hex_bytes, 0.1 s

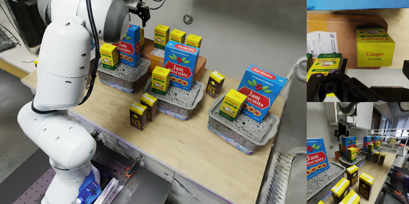R -72 540 1033, 5 99 12, -87 -1 49, 88. Camera 790, 2 73 68, 100 -2 0

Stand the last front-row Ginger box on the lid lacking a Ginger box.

8008008007FB7F77FE00B
